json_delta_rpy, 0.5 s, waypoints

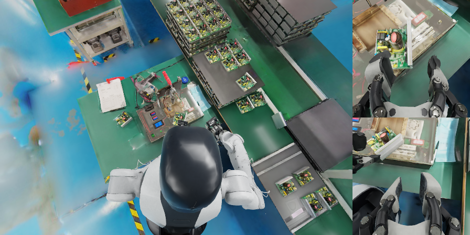R 378 -201 225, 64 51 -58, 63 -78 1, 31. L 387 -36 152, 84 -17 -52, -20 -98 0, 59. Camera 77 23 1299, 31 0 -95, 3 -100 1

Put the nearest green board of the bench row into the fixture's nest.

{"right": {"position": {"x": 0.2, "y": -0.1, "z": -0.1}, "grip": 0.27}, "left": {"position": {"x": 20.0, "y": -1.7, "z": -38.6}, "rotation": {"roll": -0.1, "pitch": 0.5, "yaw": 0.3}, "grip": 0.50}}
